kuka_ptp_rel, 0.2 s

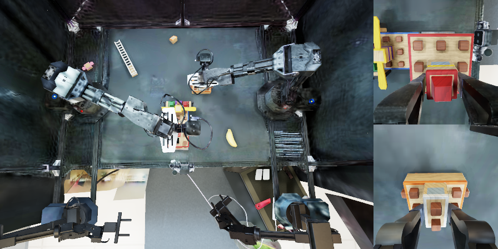R joints -4 11 20 -18 57 97, 78 -90 59, 27 2 -96, 0 100 3, 31. L joints -26 16 -22 7 83 -28, -193 31 238, 1 -26 -97, -100 -1 -1, 30. Camera -310 -5 1035, 19 -1 -98, -1 -100 1

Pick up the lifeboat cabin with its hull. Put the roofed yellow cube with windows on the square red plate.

R: PTP_REL {A1 0.18, A2 0.21, A3 -0.33, A4 0.00, A5 0.32, A6 0.13}
R: GRIP(19.5)
L: PTP_REL {A1 0.02, A2 -0.30, A3 1.34, A4 -0.21, A5 -1.14, A6 0.01}
L: GRIP(19.1)
